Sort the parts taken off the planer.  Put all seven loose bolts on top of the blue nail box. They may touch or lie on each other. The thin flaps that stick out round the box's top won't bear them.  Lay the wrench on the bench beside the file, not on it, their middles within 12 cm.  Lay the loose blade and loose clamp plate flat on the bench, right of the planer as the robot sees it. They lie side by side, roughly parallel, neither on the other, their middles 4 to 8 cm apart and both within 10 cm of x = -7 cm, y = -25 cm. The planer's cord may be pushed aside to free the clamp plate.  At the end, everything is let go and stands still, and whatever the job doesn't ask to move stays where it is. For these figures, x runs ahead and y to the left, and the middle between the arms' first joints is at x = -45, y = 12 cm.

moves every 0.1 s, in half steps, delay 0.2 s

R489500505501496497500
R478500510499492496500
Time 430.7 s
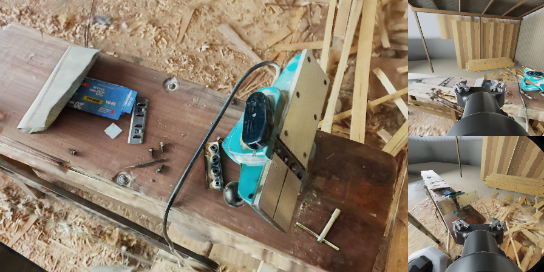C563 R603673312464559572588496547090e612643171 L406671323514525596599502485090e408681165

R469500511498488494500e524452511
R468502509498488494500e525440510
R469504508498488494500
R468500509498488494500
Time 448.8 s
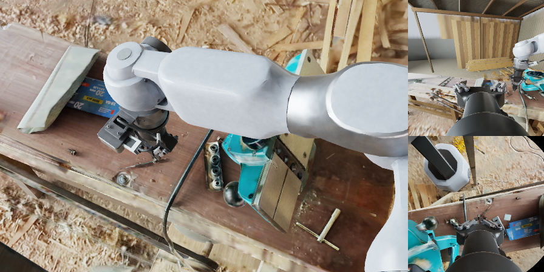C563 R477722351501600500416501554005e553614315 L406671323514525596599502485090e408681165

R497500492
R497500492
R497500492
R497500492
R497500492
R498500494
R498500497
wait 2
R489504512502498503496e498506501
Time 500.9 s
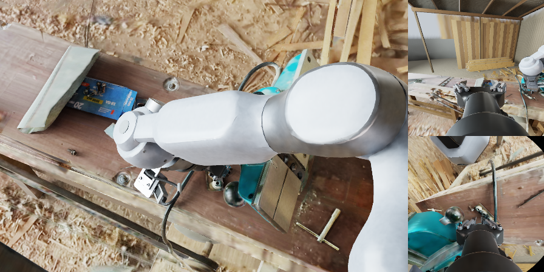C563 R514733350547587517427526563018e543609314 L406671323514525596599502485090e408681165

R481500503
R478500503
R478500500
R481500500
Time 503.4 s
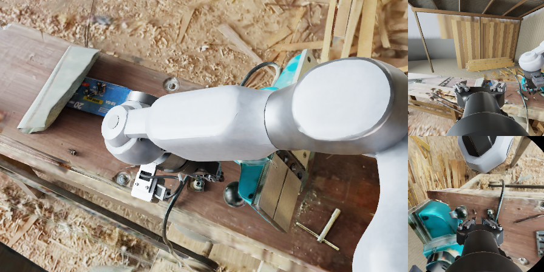C563 R509728342543590508412539528018e545606313 L406671323514525596599502485090e408681165

R503502501478474500500e497496499
R506502501478474500500
R504502502478474500500
R507504503478474500500
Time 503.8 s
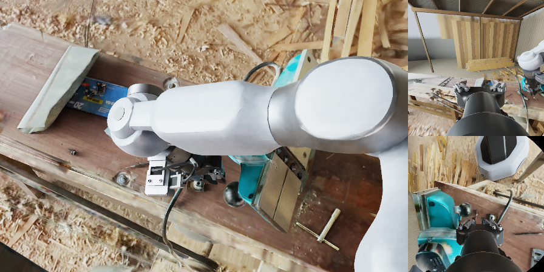C563 R509729340542591501409542502018e545606313 L406671323514525596599502485090e408681165

R507504503478474500500
R506506506479474502500
R504506507479474502500
R506506506478474500500e488508501
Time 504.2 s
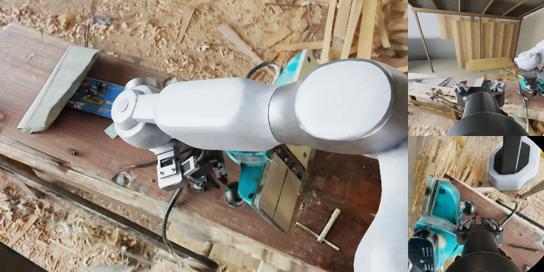C563 R511730339543590495412540475018e545608314 L406671323514525596599502485090e408681165

R503504508488486501500e488502501
R501500509
R500498507
R500498507
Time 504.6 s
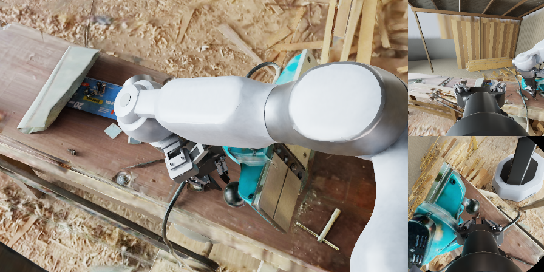C563 R511731339544589491416537460018e544609314 L406671323514525596599502485090e408681165

R500500507
R499500506
hold
hold
hold
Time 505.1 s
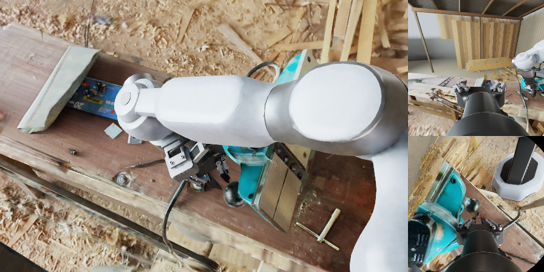C563 R511731339543590491416537461018e544609314 L406671323514525596599502485090e408681165

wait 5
R503506501
R506514501
R508514502
R508512502
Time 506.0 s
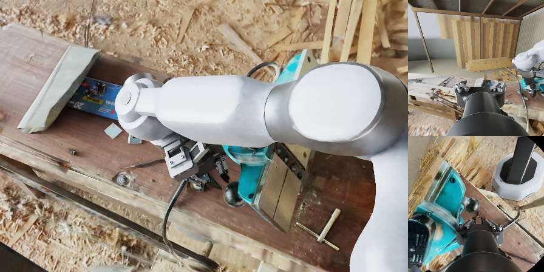C563 R511732339543590491415537461018e544610314 L406671323514525596599502485090e408681165

R506508501
R506506501
R504504502500500500482
R502502503500500500482
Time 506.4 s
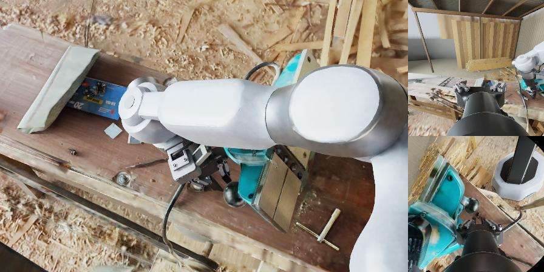C563 R512734339543590491415537461018e545611314 L406671323514525596599502485090e408681165

R502500503502498499490
R503500501502498499490
R502500499500500500490
R493490497
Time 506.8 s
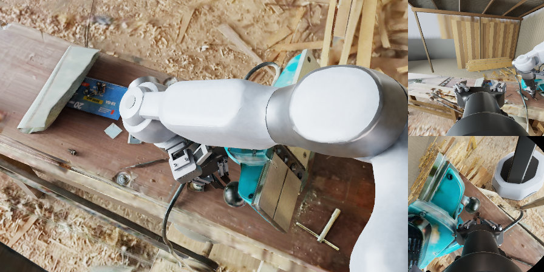C563 R512734340543590491415537462011e545611314 L406671323514525596599502485090e408681165

R487480499
R483474504501500502490
R482474505
R483474507501502502490
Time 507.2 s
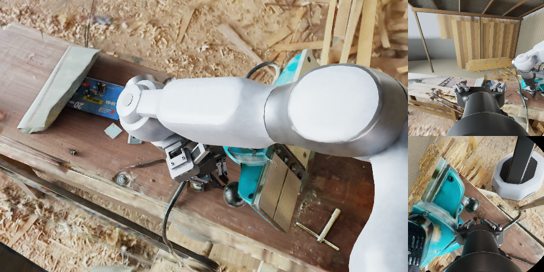C563 R510731339543590491415536462011e544610314 L406671323514525596599502485090e408681165

R482474505502502503490
R486476507
R483476504501504502490
R481478503502506503490
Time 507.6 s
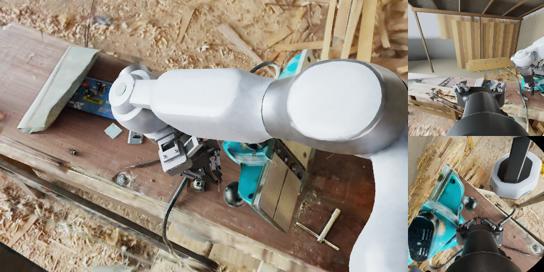C563 R507727341541591491414535464011e543607313 L406671323514525596599502485090e408681165

R479476512503506505490
R479476509503504505490
R481476510505506504490
R480476506503506505490
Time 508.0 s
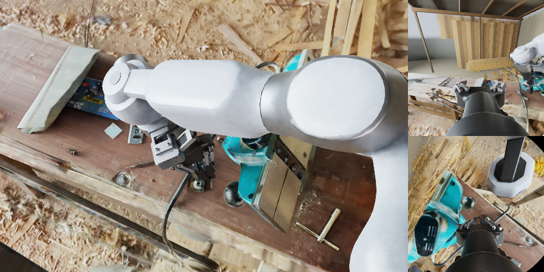C563 R503723342538592490411533468011e543604313 L406671323514525596599502485090e408681165

R483478507502504503490
R490486507
R496494505
hold
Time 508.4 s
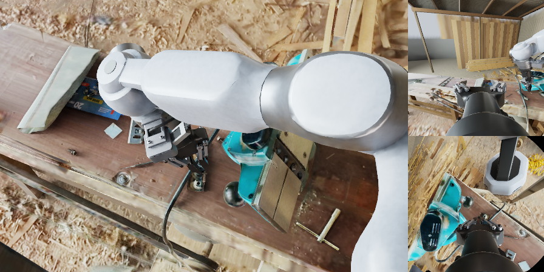C563 R500719343536593491409532472011e543603313 L406671323514525596599502485090e408681165

hold
R481504500500506507490e503504501
R432520506502524525490e503518505
R375536521505548544490e503540508
R332536551507568558490e504558509
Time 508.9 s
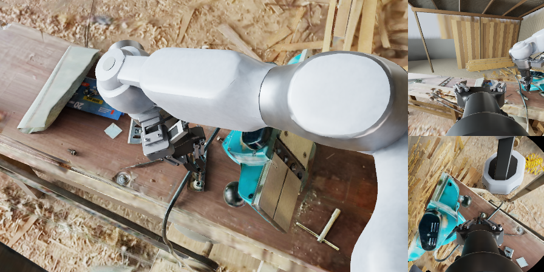C563 R494721343527596489405524479011e543605313 L406671323514525596599502485090e408681165

R316522595510580565490e502568511
R334506641515586567490e504572507
R377492670518586560490e505570504
R433488671515578548490e506564501
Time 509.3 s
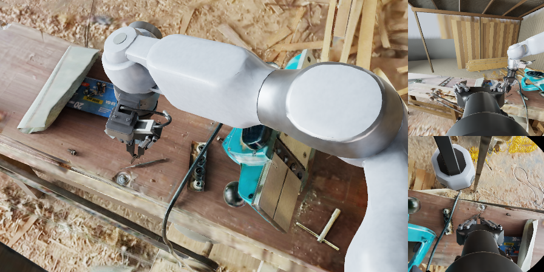C563 R456725362475597497409477535011e543616314 L406671323514525596599502485090e408681165

R477490647513564534490e504550499
R500496594508540519490e503530498
R503500534502514506490e500514500
R500500507
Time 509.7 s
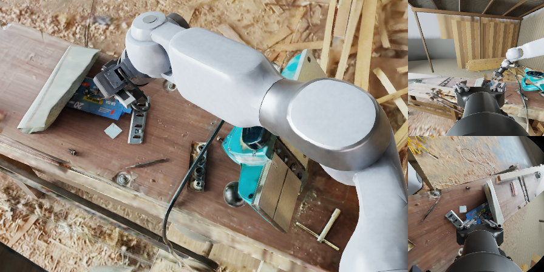C563 R448723391455586523442452566011e544626315 L406671323514525596599502485090e408681165

hold
hold
hold
R498510501
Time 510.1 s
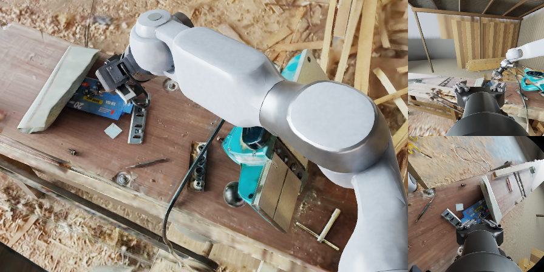C563 R448723392455586523443452567011e543628315 L406671323514525596599502485090e408681165

R497516502
R496518501
R499516503
R499514503
R499510503
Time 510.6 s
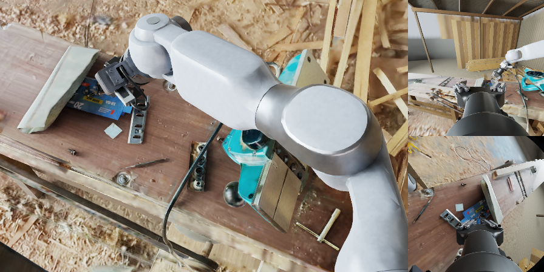C563 R447725392455586523443452567011e542630314 L406671323514525596599502485090e408681165

R500504500500500500514
R503500501502500499508
R506488498502500499505
R507478493
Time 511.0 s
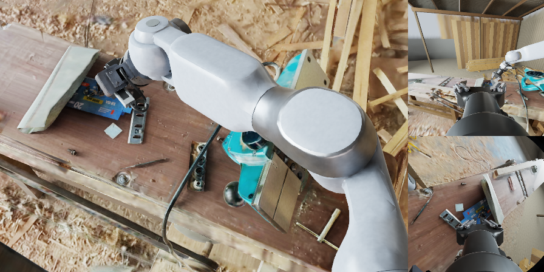C563 R448726393455586524444452567019e542630314 L406671323514525596599502485090e408681165

R503472491
R502474489
R498486489
R497496492e507506500
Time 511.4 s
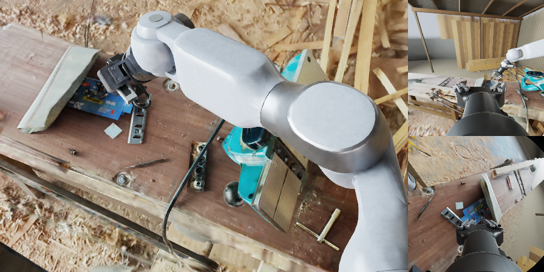C563 R450722393455586525444452567019e545628315 L406671323514525596599502485090e408681165

R496502491e504508499
R496502491
R497502492
R497502492
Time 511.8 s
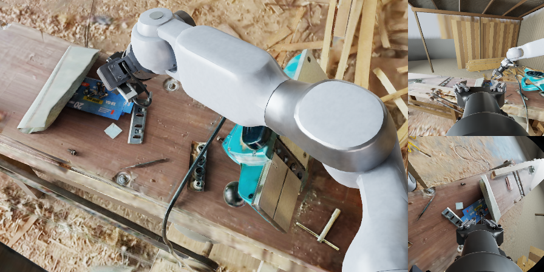C563 R449721393455586525444451567019e546627315 L406671323514525596599502485090e408681165

R498502494
R497502495
R497502495
R498502494
R498502494
R498502494
R497500495
R497500495
R498500497
R498502497
R498500494e502500499
R500500493497502502500e500496500
R501502490494506502500e500490500
R506502491493512500500e498484501
R508502487490514499500e498478501
R513504484488516501500e497472499
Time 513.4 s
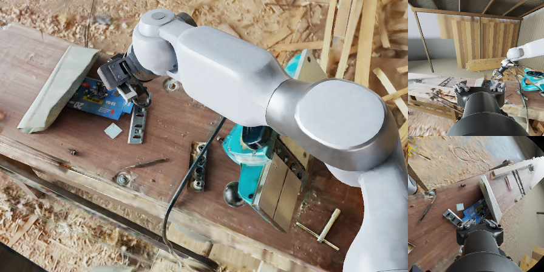C563 R450721392455586524448454572019e546625315 L406671323514525596599502485090e408681165

R521508484487522499500e497468499
R531512485485524496500e497466499
R537512483484526494500e496464498
R547512484484530494500e498460497
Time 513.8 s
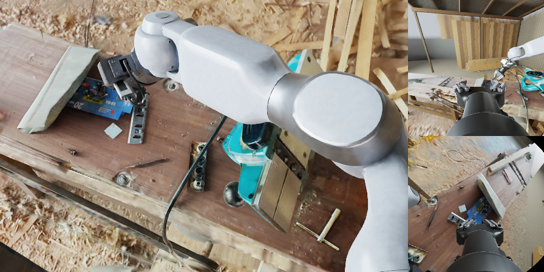C563 R455723389459589521461462584019e545620315 L406671323514525596599502485090e408681165

R557514481483534492500e499458496
R567516482482536491500e499460496
R572514481482536491500e497460495
R579512479482538488500e497458495
